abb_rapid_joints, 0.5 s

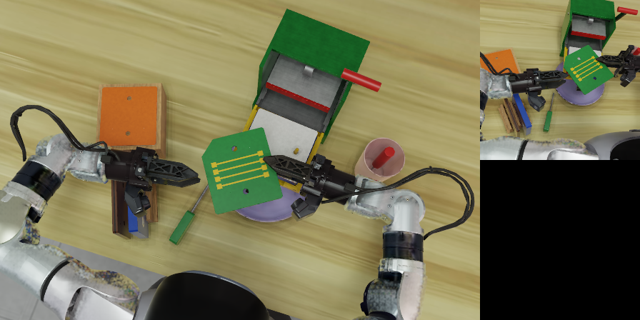R joints -46 -37 28 31 -47 -76 -5, 282 0 216, 5 100 -2, 0 -2 -100, 3. L joints -27 76 -35 9 57 -67 48, 220 110 215, 16 -99 1, -1 1 100, 32. Camera 73 -18 978, 25 8 -97, 31 -95 0
T_ROB_R: MoveAbsJ [-46.0,-37.5,27.6,31.4,-46.9,-75.8,-5.0], vmax, fine, tool0;
T_ROB_R: g_MoveTo 2.8;
T_ROB_L: MoveAbsJ [-26.6,76.1,-35.4,8.9,56.6,-67.5,48.4], vmax, fine, tool0;
T_ROB_L: g_MoveTo 32.0;

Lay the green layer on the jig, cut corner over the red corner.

T_ROB_R: MoveAbsJ [-46.1,-37.5,27.6,31.5,-46.9,-75.8,-5.1], vmax, fine, tool0;
T_ROB_R: g_MoveTo 0.0;
T_ROB_L: MoveAbsJ [-27.8,74.4,-36.9,7.3,52.1,-65.6,42.5], vmax, fine, tool0;
T_ROB_L: g_MoveTo 23.6;
